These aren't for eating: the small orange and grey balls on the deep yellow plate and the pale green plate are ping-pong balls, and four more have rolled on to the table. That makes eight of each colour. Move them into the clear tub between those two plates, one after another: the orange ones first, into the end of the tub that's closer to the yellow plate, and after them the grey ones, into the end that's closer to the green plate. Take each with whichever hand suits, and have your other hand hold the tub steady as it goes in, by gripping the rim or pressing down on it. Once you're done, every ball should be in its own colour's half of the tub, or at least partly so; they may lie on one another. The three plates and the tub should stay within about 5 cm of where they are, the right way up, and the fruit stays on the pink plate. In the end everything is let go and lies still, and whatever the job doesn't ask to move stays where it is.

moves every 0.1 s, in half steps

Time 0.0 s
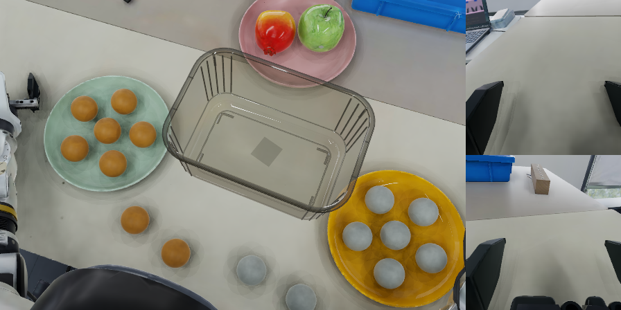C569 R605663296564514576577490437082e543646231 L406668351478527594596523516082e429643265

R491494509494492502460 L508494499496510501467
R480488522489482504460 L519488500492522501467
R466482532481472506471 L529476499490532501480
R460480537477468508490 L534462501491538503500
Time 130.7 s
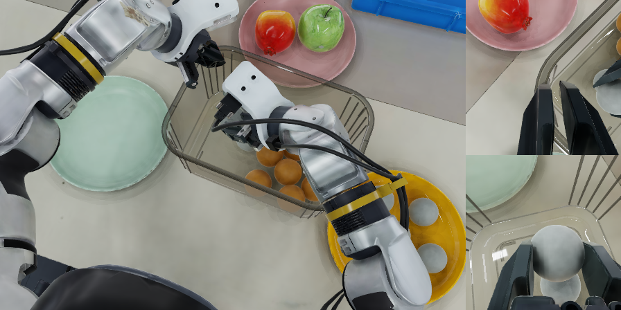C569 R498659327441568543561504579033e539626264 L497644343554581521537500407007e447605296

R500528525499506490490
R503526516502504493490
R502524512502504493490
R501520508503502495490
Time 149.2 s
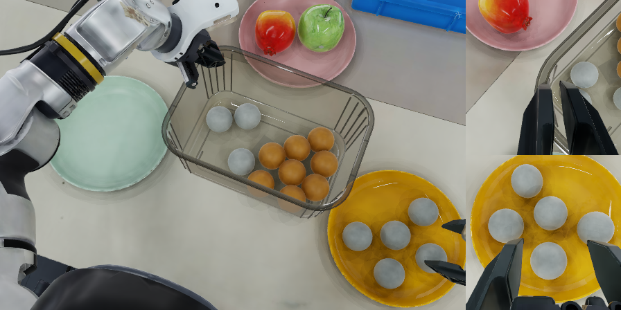C569 R566657279442574535554503584051e564612229 L497644343554581521537500407007e447605296

R516510484501506502500
R516510484501506502500
R516512484501506502500
R513508487501506502500
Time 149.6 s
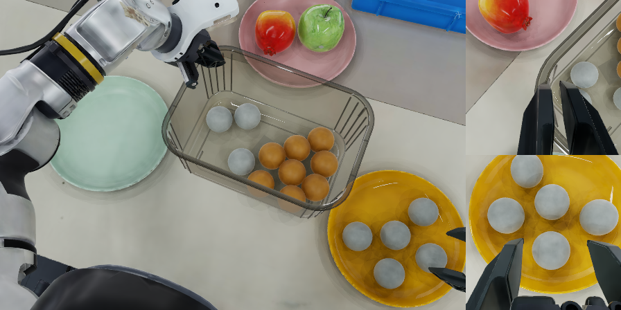C569 R568659278442573536555503583051e564613229 L497644343554581521537500407007e447605296

R510502492501506502500
R508500493
R507498496
R507500496
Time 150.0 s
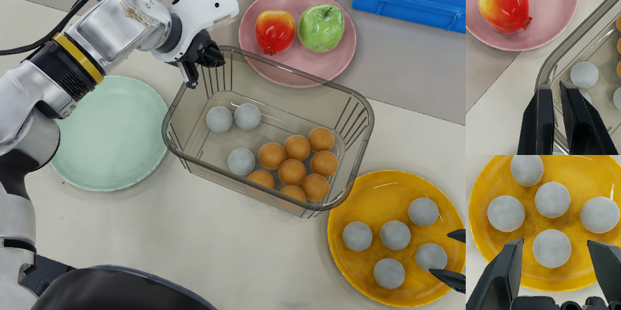C569 R568659277442573536555503583051e564613229 L497644343554581521537500407007e447605296

R506500494
R507498496
R504498499
hold
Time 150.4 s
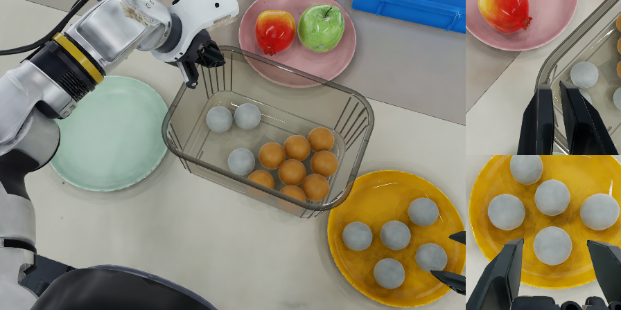C569 R568659277442573537557503582051e564614229 L497644343554581521537500407007e447605296

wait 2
R497516503
R493530504500502500500
R491538505
R490536501497502499500
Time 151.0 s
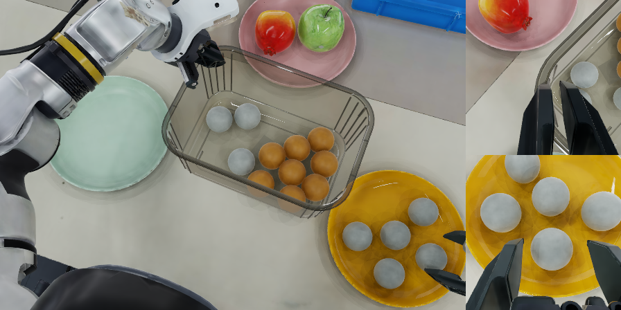C569 R568663278443572539558502581051e563616229 L497644343554581521537500407007e447605296

R494532500
R493528498
R494524500
R493524498
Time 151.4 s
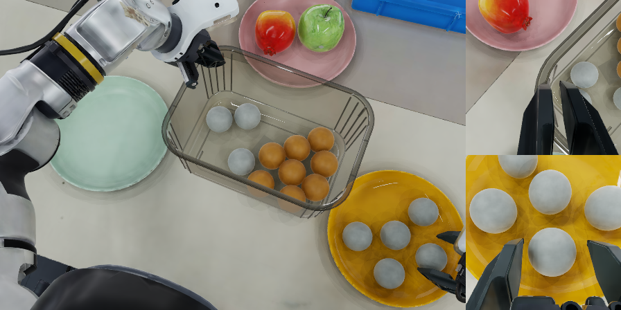C569 R567666279443572540559502581051e563617230 L497644343554581521537500407007e447605296

R493524498497500499500
R493524498
R495518497
R495512497
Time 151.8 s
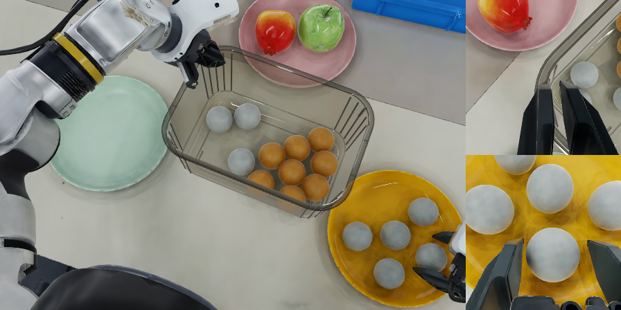C569 R566668279444572540560502580051e563619230 L497644343554581521537500407007e447605296

R496508495
R496508495
R496508495
R496508495
R494506496
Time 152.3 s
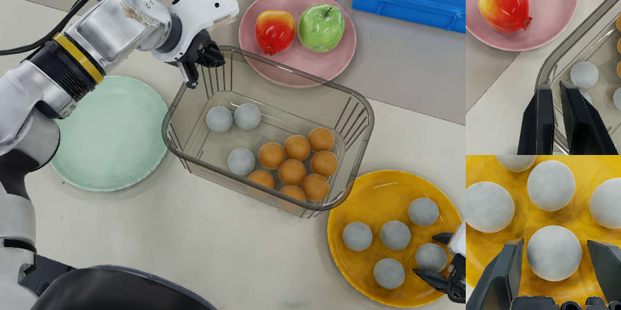C569 R566669279444573539559502580051e563619230 L497644343554581521537500407007e447605296

R497504497
hold
hold
hold
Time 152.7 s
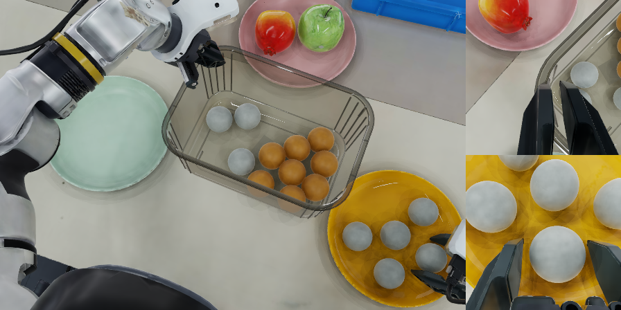C569 R566669278443573539559503581051e563619230 L497644343554581521537500407007e447605296

R500500500500500500472
R500500500500500500472
R500500500500500500484
R500500500500500500491
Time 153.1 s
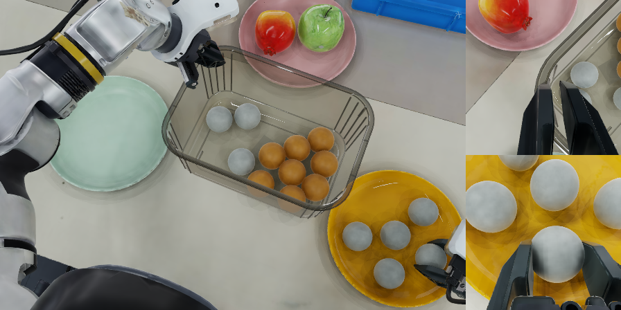C569 R566669278443573539559503581033e563618230 L497644343554581521537500407007e447605296

R500500500500500500491
R500500500500500500491
R485472511499498503490
R470444523499494504490
R452416546498492507490
R442404561499492511490
